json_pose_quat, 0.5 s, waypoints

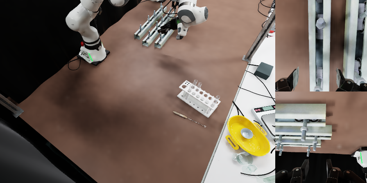R 369 -189 162, -83 2 -56, 0 -100 -4, 37. L 349 201 91, 0 0 -100, -100 -1 0, 72. Camera 843 -1145 870, -36 46 -81, 84 54 -7
{"right": {"position": [0.369, -0.189, 0.162], "rotation": [0.017, -0.884, -0.010, 0.467], "gripper": 0.037}, "left": {"position": [0.349, 0.201, 0.091], "rotation": [0.002, -0.712, 0.702, -0.001], "gripper": 0.072}}

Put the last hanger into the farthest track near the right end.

{"right": {"position": [0.378, -0.228, 0.198], "rotation": [0.015, -0.884, -0.012, 0.467], "gripper": 0.072}, "left": {"position": [0.359, 0.213, 0.171], "rotation": [0.000, -0.710, 0.704, 0.000]}}
